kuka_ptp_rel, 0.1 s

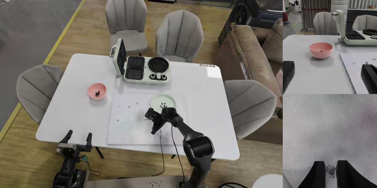R joints 22 105 -68 15 48 -51, 325 -101 66, 6 24 -97, 91 -42 -4, 12. L joints -5 -2 3 3 6 -3, 183 288 193, 100 -3 -7, -3 -100 -2, 84. Camera -99 -29 1029, 56 3 -83, 9 -100 3

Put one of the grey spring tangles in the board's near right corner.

R: PTP_REL {A1 -1.42, A2 -2.67, A3 3.73, A4 -2.19, A5 -2.05, A6 7.94}
R: GRIP(7.8)
